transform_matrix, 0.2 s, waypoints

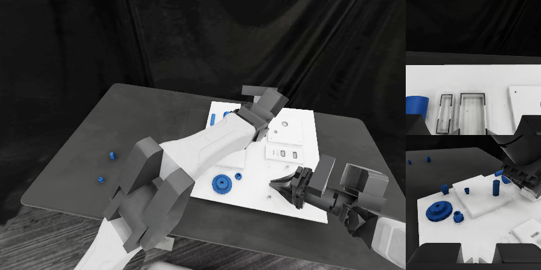R 365 -165 61, 47 79 -39, 88 -47 9, 7. L 550 -87 85, 81 -11 -58, -5 -99 11, 35. Camera 128 34 548, 61 6 -79, 17 -98 5
right matrix: 0.112 0.877 0.467 0.365 0.381 -0.472 0.795 -0.165 0.918 0.089 -0.387 0.061; gripper: 0.007
left matrix: 0.589 -0.054 0.806 0.550 0.061 -0.992 -0.111 -0.087 0.806 0.115 -0.581 0.085; gripper: 0.035

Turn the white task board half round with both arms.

right matrix: 0.130 0.951 0.281 0.341 0.372 -0.310 0.875 -0.164 0.919 -0.010 -0.394 0.041; gripper: 0.000
left matrix: 0.663 0.013 0.749 0.533 0.015 -1.000 0.004 -0.083 0.749 0.009 -0.663 0.053; gripper: 0.000
